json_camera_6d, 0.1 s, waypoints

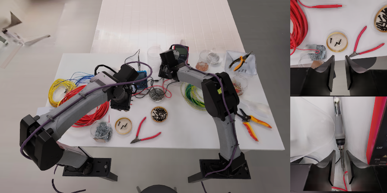R 106 -132 1011, -9 -25 96, 97 20 14, 23. L -97 53 771, 7 21 98, 99 14 -10, 23. Camera 843, -2 -49 -87
{"right": {"position": [0.106, -0.132, 1.011], "rotation": [0.231, -0.947, -0.223, 0.969, 0.204, 0.139], "gripper": 0.023}, "left": {"position": [-0.097, 0.053, 0.771], "rotation": [0.153, -0.969, 0.196, 0.986, 0.137, -0.096], "gripper": 0.023}}

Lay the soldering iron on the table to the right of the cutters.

{"right": {"position": [0.107, -0.123, 1.017], "rotation": [0.233, -0.951, -0.205, 0.969, 0.209, 0.130], "gripper": 0.016}, "left": {"position": [-0.097, 0.054, 0.771], "rotation": [0.155, -0.967, 0.200, 0.986, 0.139, -0.094], "gripper": 0.023}}
